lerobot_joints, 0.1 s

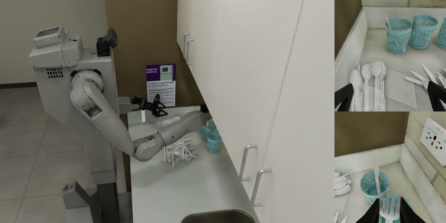R joints -33 -9 25 77 3 -29 57, 714 64 270, 31 84 -45, 94 -34 2, 23. L joints -30 3 2 -125 3 27 1, 449 233 171, 93 -2 -37, -2 -100 1, 89. Camera 201 -1470 1340, 13 82 -56, 99 -15 0
{"right_j1.pos": -32.5, "right_j2.pos": -8.8, "right_j3.pos": 24.9, "right_j4.pos": 76.7, "right_j5.pos": 3.5, "right_j6.pos": -28.7, "right_j7.pos": 56.8, "right_grip.pos": 26, "left_j1.pos": -30.3, "left_j2.pos": 2.6, "left_j3.pos": 2.0, "left_j4.pos": -125.2, "left_j5.pos": 3.4, "left_j6.pos": 26.8, "left_j7.pos": 0.7, "left_grip.pos": 99}

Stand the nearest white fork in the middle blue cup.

{"right_j1.pos": -31.5, "right_j2.pos": -6.4, "right_j3.pos": 23.6, "right_j4.pos": 74.6, "right_j5.pos": 2.0, "right_j6.pos": -26.1, "right_j7.pos": 55.1, "right_grip.pos": 19, "left_j1.pos": -30.1, "left_j2.pos": 2.7, "left_j3.pos": 2.2, "left_j4.pos": -125.4, "left_j5.pos": 3.5, "left_j6.pos": 27.1, "left_j7.pos": 0.7, "left_grip.pos": 99}
